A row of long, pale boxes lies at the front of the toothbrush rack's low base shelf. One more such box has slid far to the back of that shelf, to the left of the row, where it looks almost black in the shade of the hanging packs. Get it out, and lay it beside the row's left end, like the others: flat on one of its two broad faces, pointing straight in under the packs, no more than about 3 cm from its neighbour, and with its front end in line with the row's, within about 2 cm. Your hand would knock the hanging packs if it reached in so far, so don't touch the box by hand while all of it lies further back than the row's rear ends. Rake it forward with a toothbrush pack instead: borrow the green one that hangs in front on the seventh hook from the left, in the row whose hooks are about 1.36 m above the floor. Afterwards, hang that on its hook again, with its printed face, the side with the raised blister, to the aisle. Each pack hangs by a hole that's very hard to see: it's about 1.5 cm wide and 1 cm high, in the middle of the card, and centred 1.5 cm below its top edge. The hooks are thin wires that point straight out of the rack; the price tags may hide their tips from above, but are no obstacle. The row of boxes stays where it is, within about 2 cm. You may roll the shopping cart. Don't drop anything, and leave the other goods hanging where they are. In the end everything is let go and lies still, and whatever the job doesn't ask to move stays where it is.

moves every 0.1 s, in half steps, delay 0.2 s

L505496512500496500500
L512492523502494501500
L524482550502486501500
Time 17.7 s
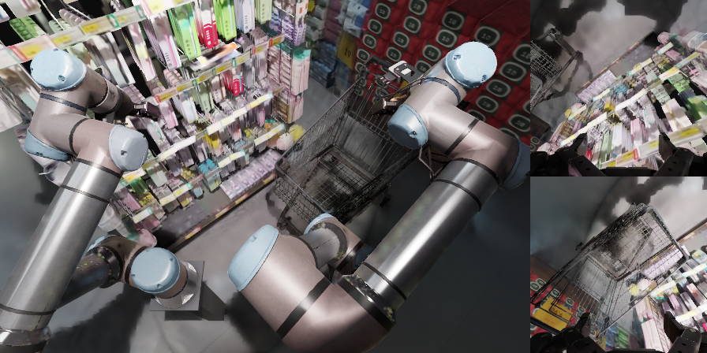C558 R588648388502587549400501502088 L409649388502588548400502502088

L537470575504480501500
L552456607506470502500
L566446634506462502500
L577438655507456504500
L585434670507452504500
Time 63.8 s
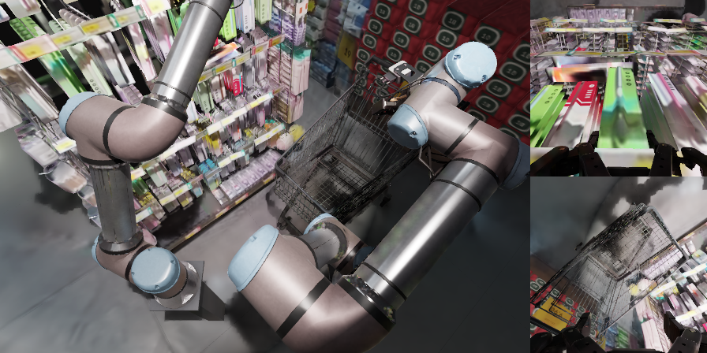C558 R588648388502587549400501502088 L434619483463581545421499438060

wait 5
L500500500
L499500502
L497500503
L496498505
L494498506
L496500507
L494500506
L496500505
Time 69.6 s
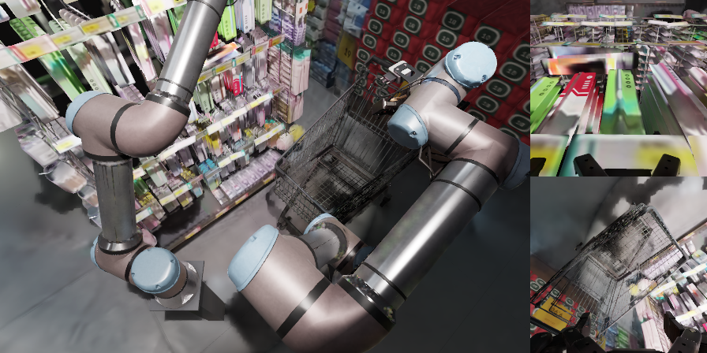C558 R588648388502587549400501502088 L430620488463581545421499438076

L571498407
L575498402
L565498416
L552498428
L535498450
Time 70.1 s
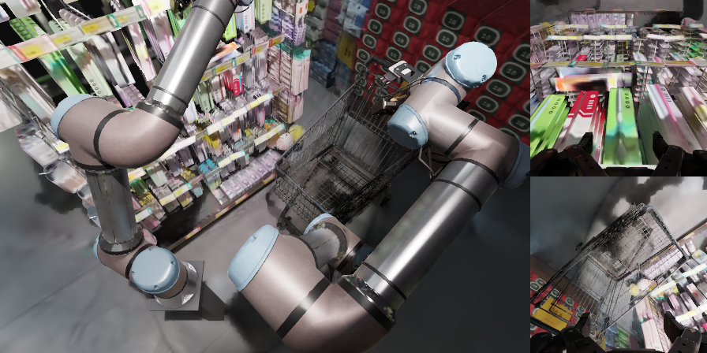C558 R588648388502587549400501502088 L440620476463581545421499438076

L520498469
L510498482
L505498491
L502498494
hold
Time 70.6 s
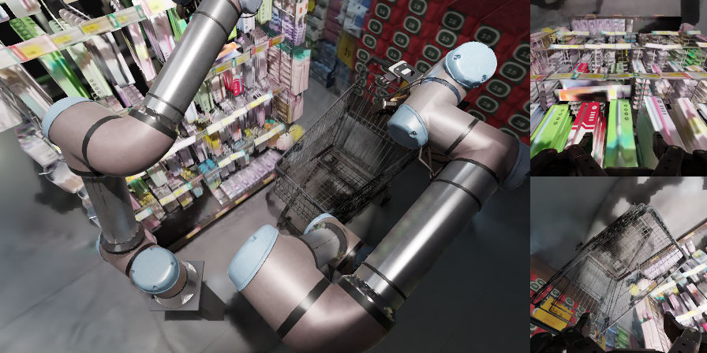C558 R588648388502587549400501502088 L445620469463581545421499438076

hold
hold
hold
hold
hold
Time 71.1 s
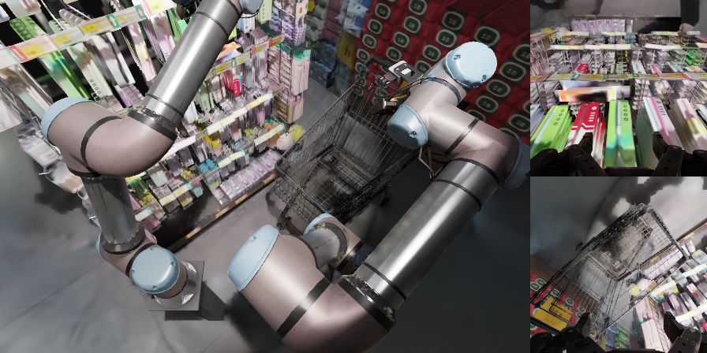C558 R588648388502587549400501502088 L445620468463581545421499438076

hold
hold
hold
hold
hold
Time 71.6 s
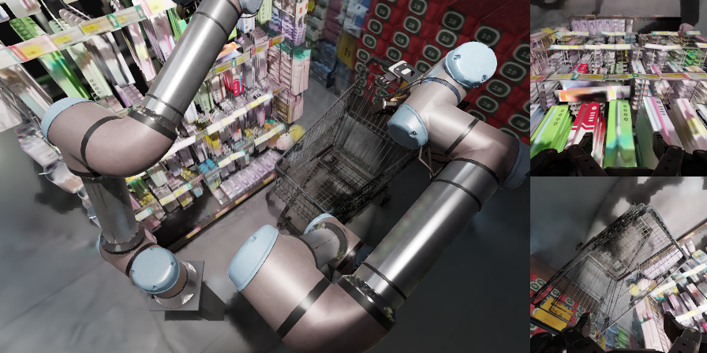C558 R588648388502587549400501502088 L445620468463581545421499438076

hold
hold
hold
hold
hold
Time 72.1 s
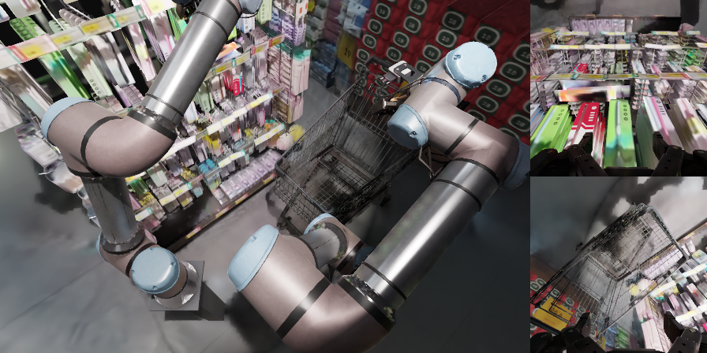C558 R588648388502587549400501502088 L445620468463581545421499438076

done
